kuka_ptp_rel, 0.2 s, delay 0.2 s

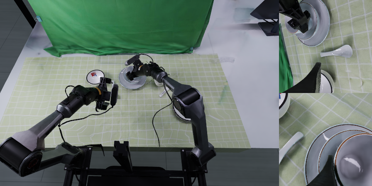R joints 31 128 -99 13 21 -24, 479 37 83, 47 45 -76, 69 -72 -1, 71. L joints -29 71 -48 3 36 74, 280 147 170, 51 -26 -82, -82 15 -55, 98. Camera -108 4 880, 48 -1 -87, 1 -100 3

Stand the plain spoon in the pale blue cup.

R: PTP_REL {A1 0.03, A2 0.07, A3 -0.18, A4 -0.06, A5 0.05, A6 0.10}
R: GRIP(91.8)
L: GRIP(98.8)
